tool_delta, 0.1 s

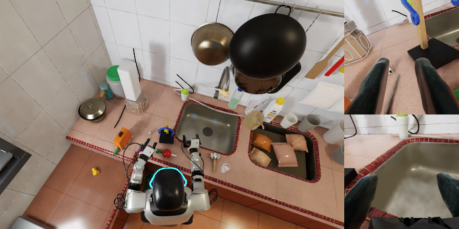R 139 1100 529, -10 12 99, 99 9 9, 73. L -111 1038 457, 33 15 93, 85 37 -36, 31. Camera 1131, 1 84 54, 100 -2 0

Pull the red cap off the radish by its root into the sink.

L512525491488494518499
